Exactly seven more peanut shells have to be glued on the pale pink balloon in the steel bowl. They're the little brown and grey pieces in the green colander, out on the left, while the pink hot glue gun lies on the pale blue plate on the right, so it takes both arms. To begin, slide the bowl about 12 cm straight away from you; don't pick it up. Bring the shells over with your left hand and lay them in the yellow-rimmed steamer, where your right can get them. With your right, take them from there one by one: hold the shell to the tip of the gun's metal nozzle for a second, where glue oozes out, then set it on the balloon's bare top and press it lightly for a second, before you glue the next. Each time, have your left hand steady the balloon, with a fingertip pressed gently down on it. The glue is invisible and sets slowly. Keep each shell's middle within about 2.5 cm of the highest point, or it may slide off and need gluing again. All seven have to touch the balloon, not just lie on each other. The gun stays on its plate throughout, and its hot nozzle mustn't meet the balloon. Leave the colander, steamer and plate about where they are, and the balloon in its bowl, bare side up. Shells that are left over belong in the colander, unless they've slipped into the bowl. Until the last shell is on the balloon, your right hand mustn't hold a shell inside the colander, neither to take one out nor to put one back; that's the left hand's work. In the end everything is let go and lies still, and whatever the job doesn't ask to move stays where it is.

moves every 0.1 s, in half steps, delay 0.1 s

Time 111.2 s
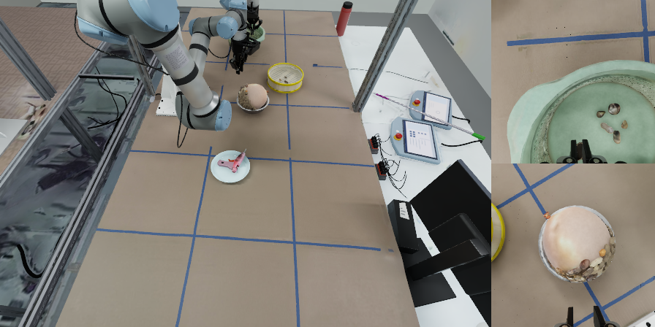C554 R496695537500600500443500418027 L516714673500600500401500513010

L553350411500440500490
L553350411500440500490
L553348411500440500490
L553350411500440500490
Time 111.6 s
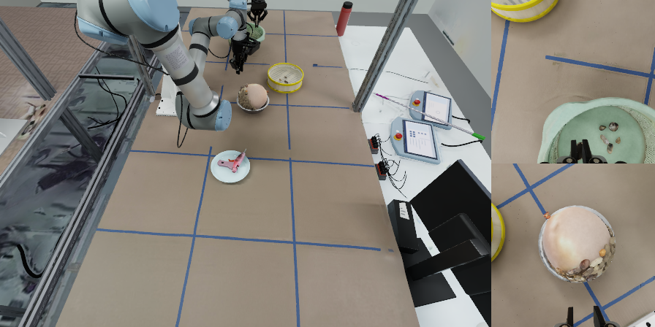C554 R496695537500600500443500418027 L523696663500600500401500488010

L551350411500440500490
L538386433500454500490
L525420454500470500490
L513454473500482500490
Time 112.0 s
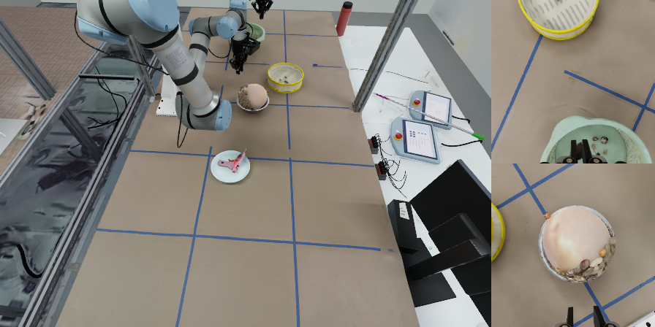C554 R496695537500600500443500418027 L529680653499600500406500465010

L508476486500492500490
L503488493
L501494496
hold
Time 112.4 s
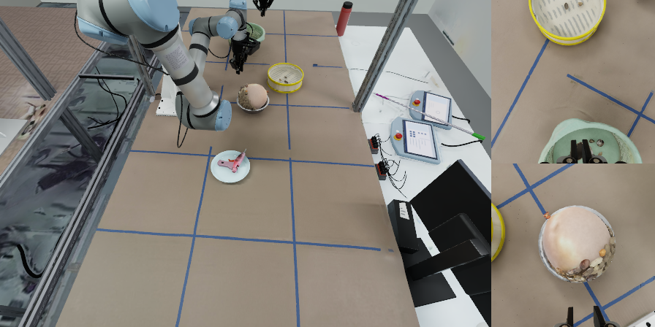C554 R496695537500600500443500418027 L530676650499600500408500460010

hold
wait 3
L506508496
L526524484
L555548464500498500490
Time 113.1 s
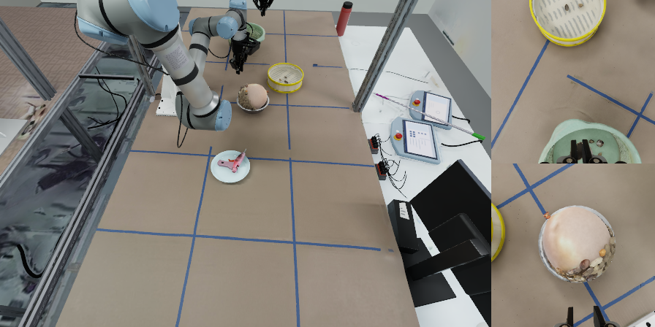C554 R496695537500600500443500418027 L531675650500600500408500460010

L588580436500496500490
L618610405502494501490
L640636375502492501490
L653658344502490501490
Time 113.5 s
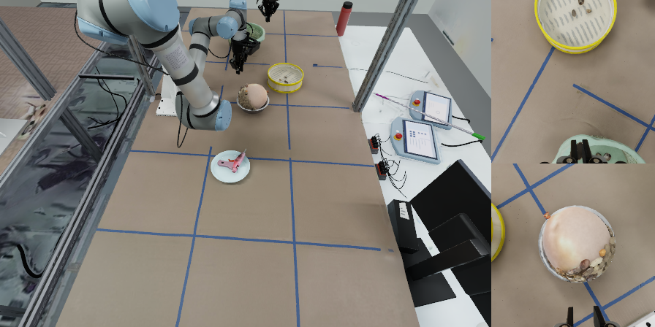C554 R496695537500600500443500418027 L540683643500600500409500459010

L620626372502492501490
L619636349500492500490
L613642330500492500490
L611654303500492500490
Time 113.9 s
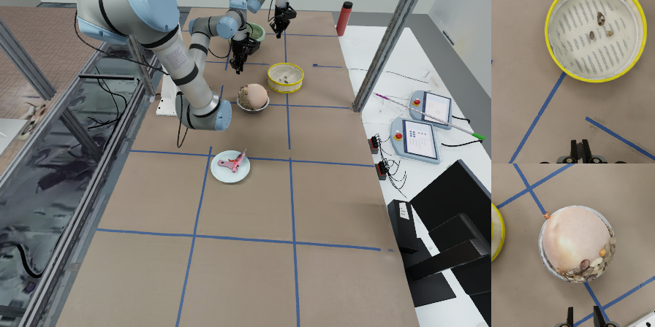C554 R496695537500600500443500418027 L558702625500600501411500455010

L584624338500492500490
L574624327500492500490
L561620322500492500490
L552618316500492500490
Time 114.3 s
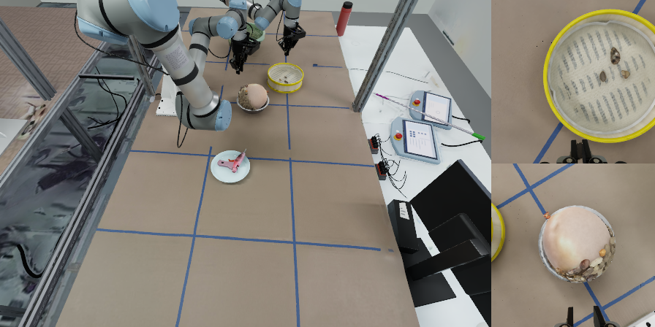C554 R496695537500600500443500418027 L568716606500600501412500453010

L540610320500492500490
L529592341498494499490
L516570379
L509546419
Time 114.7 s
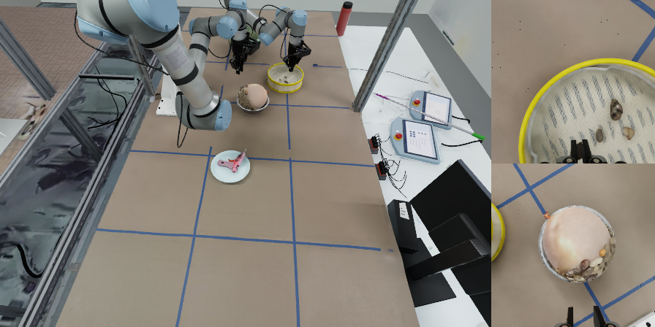C554 R496695537500600500443500418027 L574729585500600500413500450010

L502528451
L500516474
L499508487
L499506493
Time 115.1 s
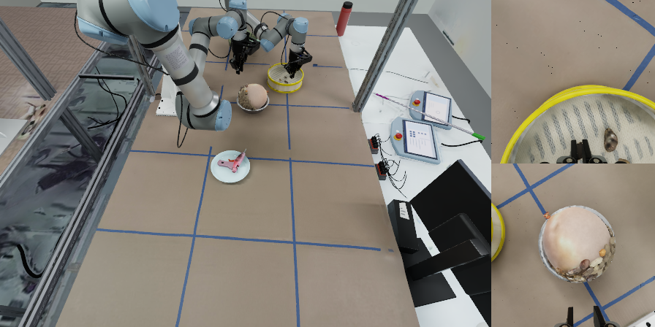C554 R496695537500600500443500418027 L575733578500600500414500449010

L497504497
hold
hold
hold
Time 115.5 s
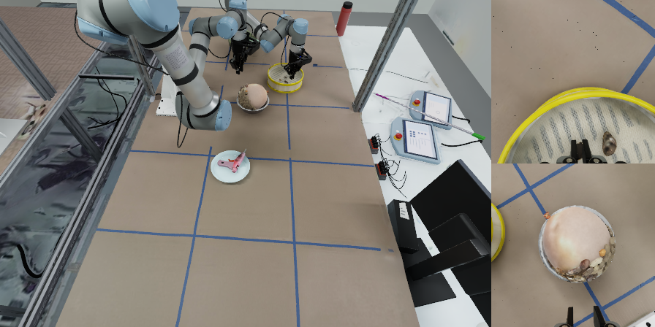C554 R496695537500600500443500418027 L574734577500600500414500449010

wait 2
L501510503
L502522505
L502522505
L502520505502498501518
L501514503502498501518
L502508501500498500518
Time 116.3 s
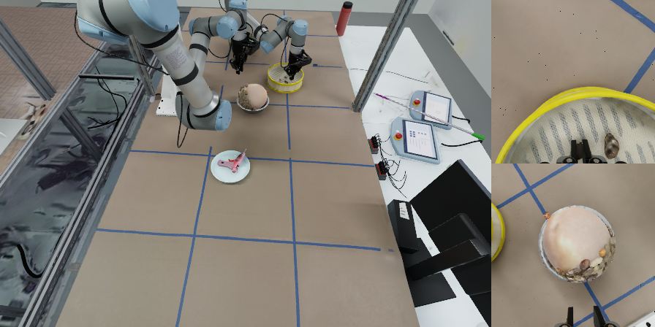C554 R496695537500600500443500418027 L574736578500600500414500449010

L501504498500500500518
L501502498500500500510
hold
hold
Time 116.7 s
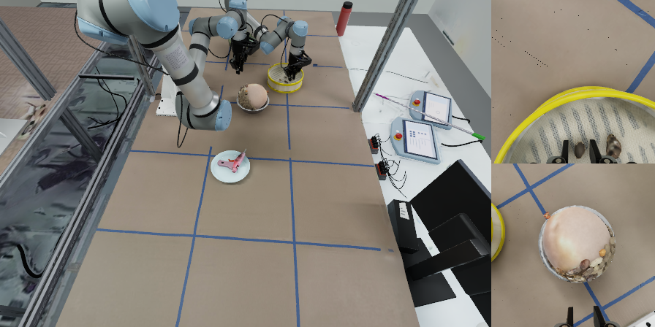C554 R496695537500600500443500418027 L575737578500600500414500449028

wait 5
L500466500
L500432500
L499388502
L501352509
L480344533500486500500
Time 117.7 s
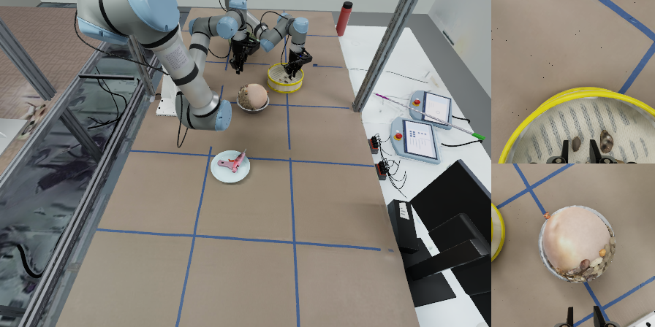C554 R496695537500600500443500418027 L574730577500600500414500449028

L461344555500474500500
L439356581500458500500
L420368602500448500500
L436404584500458500500
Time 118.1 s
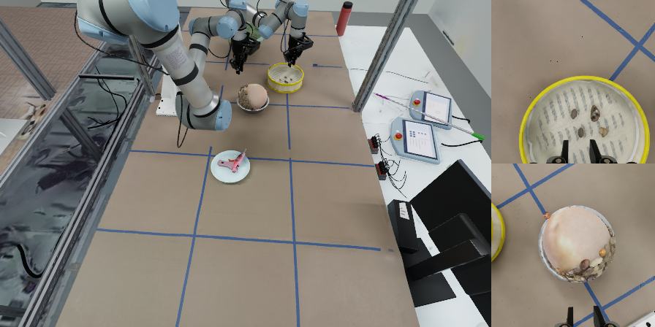C554 R496695537500600500443500418027 L569710583500600500420500440028

L429408592500454500500
L425410597500452500500
L416402608500446500500
L408396616500440500500
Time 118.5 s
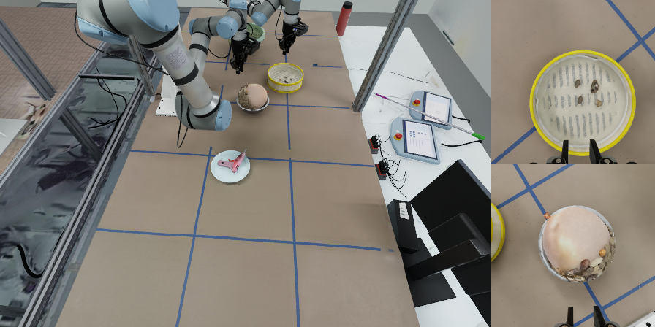C554 R496695537500600500443500418027 L561700593499600500431500427028

L427418591498452499500
L423416594498452499500
L422414598500450500500
L414404608500446500500
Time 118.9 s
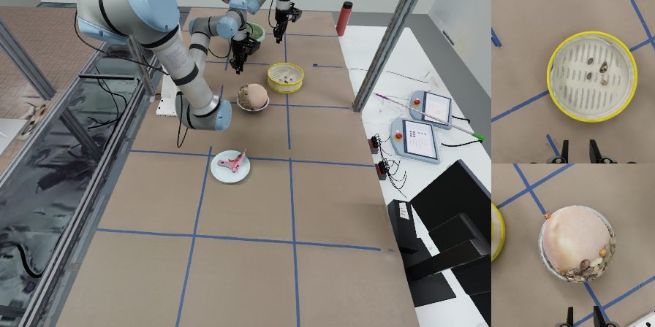C554 R496695537500600500443500418027 L552689605499600500449500414028

L406396615500440500500
L427418591501454498500
L423416594501452498500
L422414598501450498500
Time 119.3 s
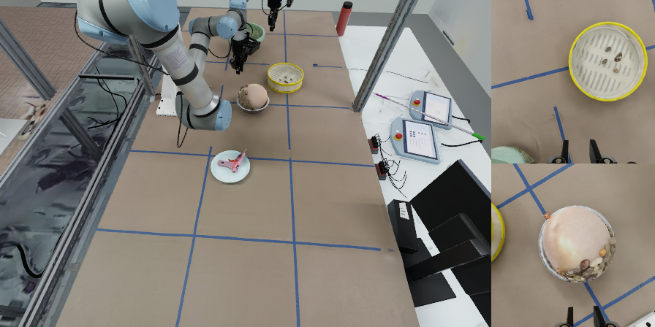C554 R496695537500600500443500418027 L541677618500600500471500404028

L414404608500446500500
L406396615500440500500
L425418591500454500500
L424416592500452500500
